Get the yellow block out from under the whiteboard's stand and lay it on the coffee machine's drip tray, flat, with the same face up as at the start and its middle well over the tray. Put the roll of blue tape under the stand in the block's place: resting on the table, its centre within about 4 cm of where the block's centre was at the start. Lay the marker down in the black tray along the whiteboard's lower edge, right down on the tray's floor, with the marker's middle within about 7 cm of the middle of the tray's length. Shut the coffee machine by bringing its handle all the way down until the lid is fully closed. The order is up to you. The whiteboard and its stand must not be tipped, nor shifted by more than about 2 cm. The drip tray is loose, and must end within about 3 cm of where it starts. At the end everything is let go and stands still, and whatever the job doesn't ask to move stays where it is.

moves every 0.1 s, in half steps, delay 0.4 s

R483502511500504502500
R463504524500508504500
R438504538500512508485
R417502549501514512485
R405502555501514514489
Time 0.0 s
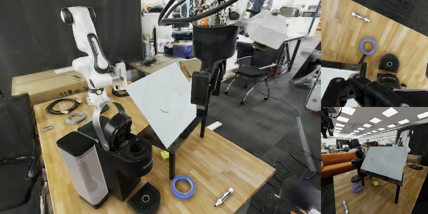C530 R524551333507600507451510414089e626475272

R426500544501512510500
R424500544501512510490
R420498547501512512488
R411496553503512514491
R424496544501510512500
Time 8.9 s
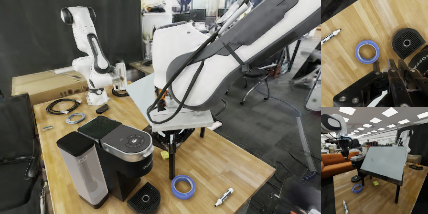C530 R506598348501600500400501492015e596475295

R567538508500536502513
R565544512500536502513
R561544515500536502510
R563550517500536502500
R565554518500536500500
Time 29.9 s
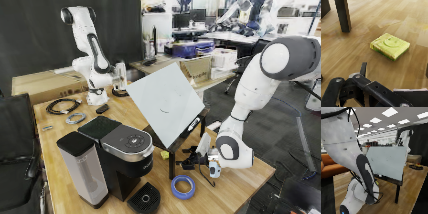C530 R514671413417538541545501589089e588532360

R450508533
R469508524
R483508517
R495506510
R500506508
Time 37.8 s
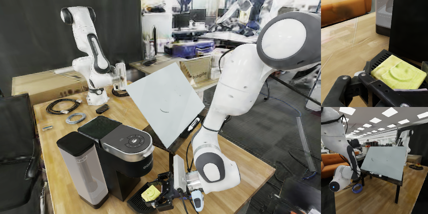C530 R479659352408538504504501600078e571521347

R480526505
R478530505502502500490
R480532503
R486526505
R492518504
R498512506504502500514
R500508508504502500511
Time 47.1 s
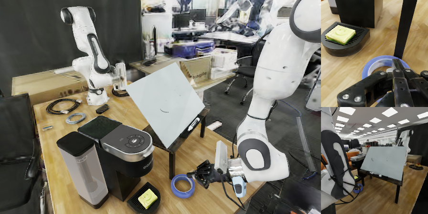C530 R522655371416547528532501595000e589506347

R513504523502500500514
R520510537502498500540
R522514541500496500533
R522518537500496500530
R517516525498496502523
R507520514496498502515
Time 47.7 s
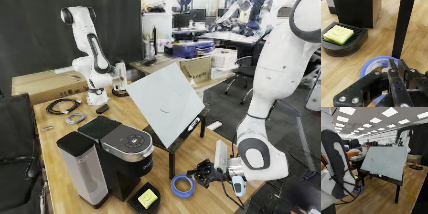C530 R523655372416547529533500594013e589506347

R498522508496498502506
R494522506
R492522504498496500500
R494520502
R490518501
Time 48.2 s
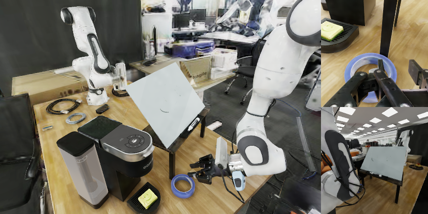C530 R525657378417547529532498595044e589508348

R486518499496496502500
R488514499
R492512496
R496508494
R498506494
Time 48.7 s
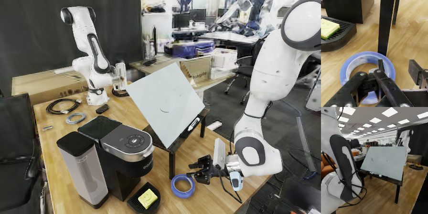C530 R524659380417547529532498595044e589511350

R498504494
R498504494
R498504494
R498504492
R500504494
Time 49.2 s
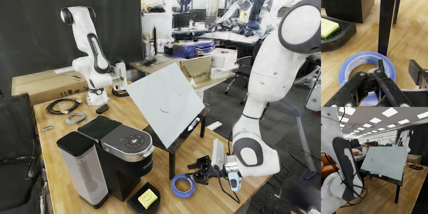C530 R523660380416547528531499595044e588512351

R500502496
hold
hold
hold
R492510500
R484520501
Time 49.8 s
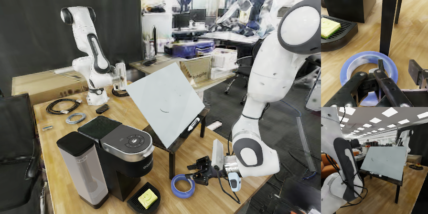C530 R523661380416547527530500595044e588513351

R472534504
R464548504
R466550506
R470550508
R482536509
R491522511
R497512510
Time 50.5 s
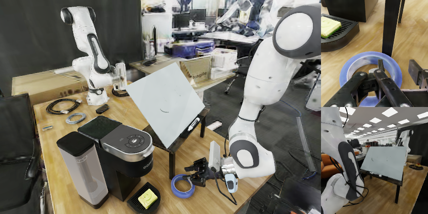C530 R519664380415546525529501596044e587516352

R501504510
R500502506502504500460
R500500504502502500460
R500502502502502500460
R500502502502502500468
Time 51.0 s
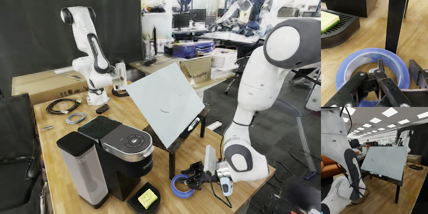C530 R516669380415546525528501596044e584521354

R502502502502502498477
R502502502502502498482
R502502502502502498482
R502502502502502498482
hold
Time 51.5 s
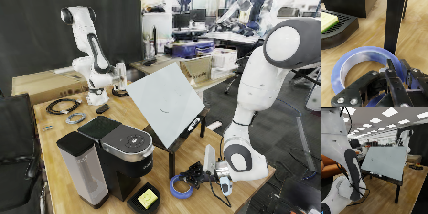C530 R516669381415546525529501596018e584522354

hold
hold
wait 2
R504502498
R518484495502500504490
R534466490502500508490
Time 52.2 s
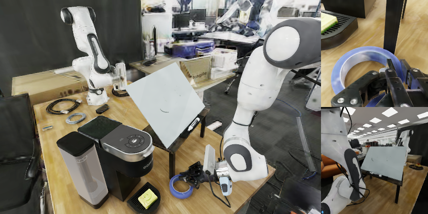C530 R516669381415546526530501596018e584521354

R554462503501504510490
R573458516499508510490
R574460542499512510490
R567462560499514510490
R545464554497512510490
R531468560497512510490
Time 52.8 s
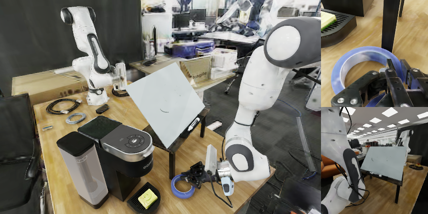C530 R519669381416547527531501595018e585521354

R522476571497516510490
R518480569496516508490
R517488581498516506490
R515498583498516504490
R510502574498512504490
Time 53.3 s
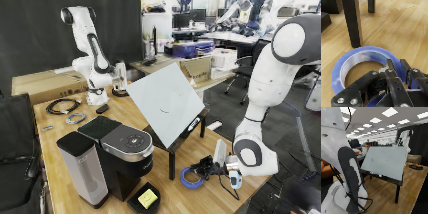C530 R530668392419547535541501591018e590520356

R498506564498510502490
R489508555498508502490
R483508547498506502490
R478506537
R479504527496502502490
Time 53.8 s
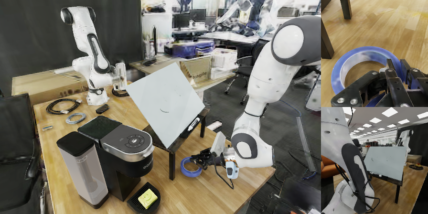C530 R532667406422546542548500588018e591520356

R481502521
R481502519
R481500517
R481500515
R483500515
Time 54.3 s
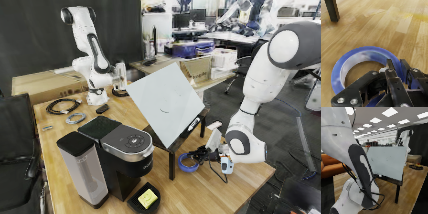C530 R530668413424547544550499587018e590523357

R487500513
R491500511
R494500506
R498500504
R498498504
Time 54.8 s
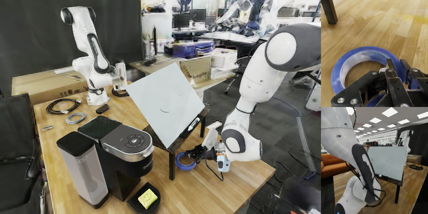C530 R527668416424547544550499587018e588524357

R498498504
R498498504
R498498504
R498498504
R498498504
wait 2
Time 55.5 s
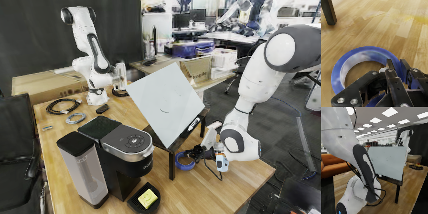C530 R526668416424547544550500587018e588524357

hold
hold
hold
R490498507
R481496513
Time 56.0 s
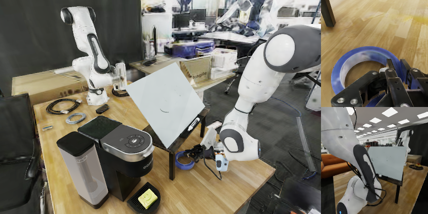C530 R526668417424547544551501586018e588525357

R471498518
R465500520
R475504513
R484506507
R494508502500500496522
R500506500500500496522
R500504500500500496522
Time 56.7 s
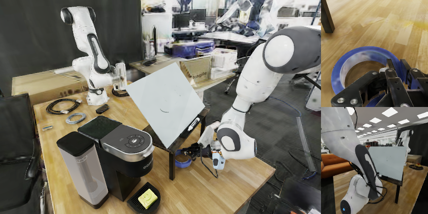C530 R522667419423545544551502586017e587526357

R502504500500500496514
R502504500500500496506
R502504498
R502504498
R502504498
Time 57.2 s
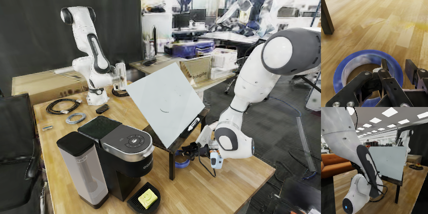C530 R520667420423546544550502586034e587526357

R502504498
R502504498
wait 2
R510474493502502500500
R517448485
R534436462504502504500
R551428439508502508500
